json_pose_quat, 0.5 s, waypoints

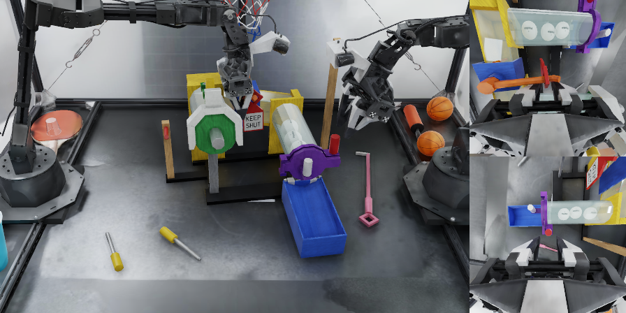R 10 -203 192, -7 42 -90, 99 15 0, 38. L 92 5 179, -13 -14 -98, -98 -13 14, 23. Camera -830 7 729, 81 1 -59, 1 -100 0
{"right": {"position": [0.010, -0.203, 0.192], "rotation": [0.168, -0.636, -0.740, -0.141], "gripper": 0.038}, "left": {"position": [0.092, 0.005, 0.179], "rotation": [0.093, 0.752, -0.653, -0.002], "gripper": 0.023}}

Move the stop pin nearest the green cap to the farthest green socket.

{"right": {"position": [0.009, -0.203, 0.191], "rotation": [0.165, -0.638, -0.740, -0.136]}, "left": {"position": [0.092, 0.035, 0.279], "rotation": [0.132, 0.751, -0.645, 0.041], "gripper": 0.028}}
